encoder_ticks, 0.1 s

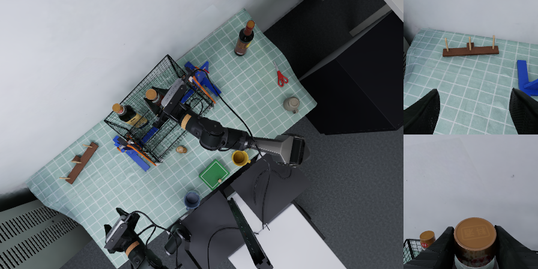R joints 39 100 -108 -44 37 45, 457 -16 421, 92 28 -29, 28 -96 -3, 35. L joints 12 43 -47 3 42 -3, 239 359 300, 79 25 -56, 27 -96 -5, 60. Camera 252 -44 1085, 3 -2 -100, -63 -78 0
2497,3187,818,1551,2463,2561,35,2189,2533,1511,2077,2531,2014,60

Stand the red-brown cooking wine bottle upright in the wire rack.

2486,3194,851,1529,2419,2578,0,2189,2533,1511,2077,2531,2014,60
